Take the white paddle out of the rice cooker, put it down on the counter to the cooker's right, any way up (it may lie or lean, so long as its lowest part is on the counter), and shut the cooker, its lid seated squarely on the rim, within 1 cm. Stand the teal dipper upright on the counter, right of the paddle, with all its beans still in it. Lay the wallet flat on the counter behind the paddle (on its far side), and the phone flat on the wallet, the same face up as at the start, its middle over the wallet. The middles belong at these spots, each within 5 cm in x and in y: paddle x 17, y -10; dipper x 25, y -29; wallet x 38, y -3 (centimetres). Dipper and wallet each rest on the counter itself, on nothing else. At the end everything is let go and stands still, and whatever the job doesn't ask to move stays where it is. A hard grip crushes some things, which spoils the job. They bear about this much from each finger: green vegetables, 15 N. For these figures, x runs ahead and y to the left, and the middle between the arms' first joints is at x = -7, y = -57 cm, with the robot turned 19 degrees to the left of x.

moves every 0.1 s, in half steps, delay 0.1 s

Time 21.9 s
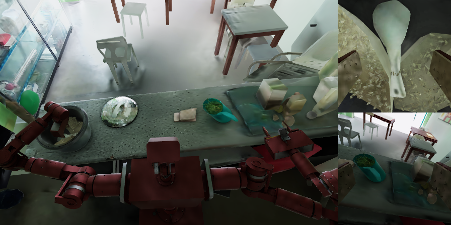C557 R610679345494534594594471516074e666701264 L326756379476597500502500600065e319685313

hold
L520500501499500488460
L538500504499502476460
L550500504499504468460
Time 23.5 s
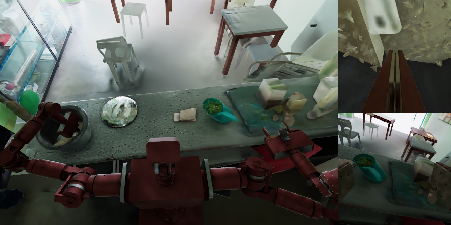C557 R610679345494534594594471516074e666701264 L349763381526597498507500600000e318689313

hold
L498500498
L498502498
L498504500
L496504500
L496504500
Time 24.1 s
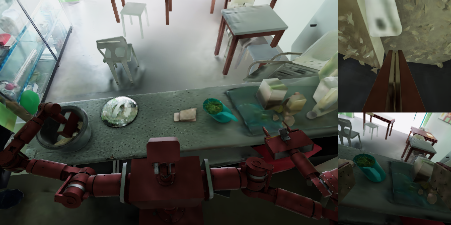C557 R610679345494534594594471516074e666701264 L349764381526597498508500600000e318690313

L496504498
L496504498
L496502500
L496502500
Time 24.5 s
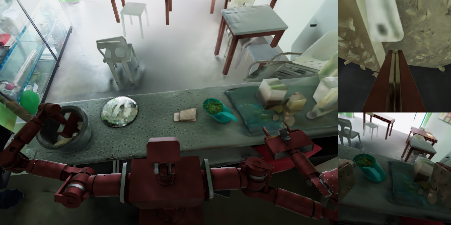C557 R610679345494534594594471516074e666701264 L348764381526597498508500600000e318690313

L496502500
L496502500
L496502500
L496502498
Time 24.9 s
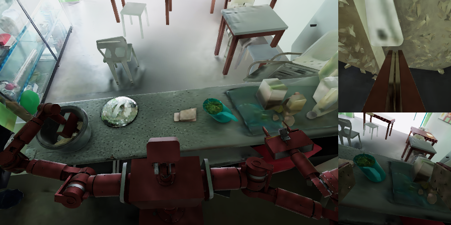C557 R610679345494534594594471516074e666701264 L348765381526597498508500600000e317690313

L496502498
L496502500
L496500502
L494500502
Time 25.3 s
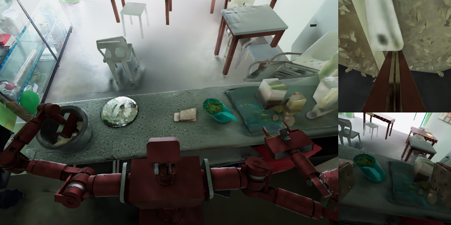C557 R610679345494534594594471516074e666701264 L347765381526597498508500600000e317691312

L494500500
L496500500
L496500502
L496500502
